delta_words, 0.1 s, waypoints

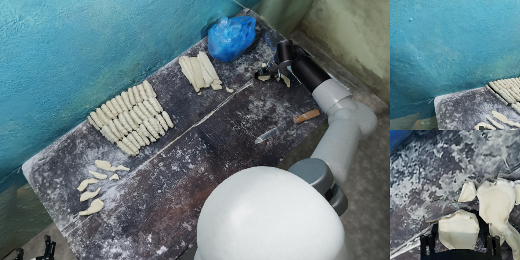R 329 999 669, -3 96 28, 99 0 10, 69. L -453 772 -50, -43 28 86, 89 0 45, 69. Camera 1021, 0 93 37, 100 0 0

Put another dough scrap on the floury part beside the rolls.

R left 2 down 6 tipaway 0 close 14 L right 0
